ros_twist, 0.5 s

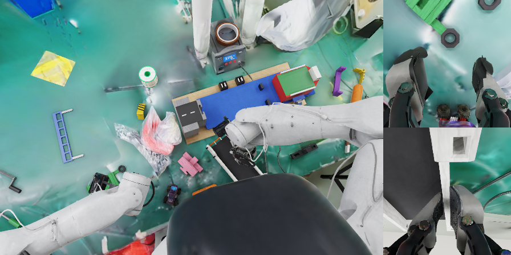R 259 -196 63, -23 -11 -97, 41 -91 0, 7. L 251 235 73, 13 22 -97, 87 -50 1, 47. Camera 193 25 1044, 21 -5 -98, -25 -97 0

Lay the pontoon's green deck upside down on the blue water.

right_twist: {linear: {x: -0.029, y: -0.011, z: -0.005}, angular: {x: 0.01, y: 0.00, z: 0.29}}
right_gripper: {position: 0.000}
left_twist: {linear: {x: 0.000, y: 0.000, z: 0.000}, angular: {x: 0.00, y: 0.00, z: 0.00}}
left_gripper: {position: 0.046}
